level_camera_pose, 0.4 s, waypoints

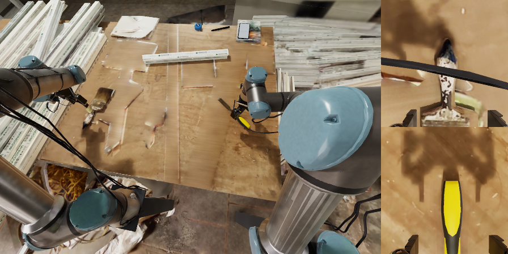R 222 801 443, 1 100 0, -83 1 -56, 87. L -697 745 517, 0 100 0, -95 0 30, 87. Camera 859, -7 90 42, 100 8 0
R555700361501600500417501444087 L326686379500600500405500530087

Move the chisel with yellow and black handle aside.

R555710361500600500417500444070
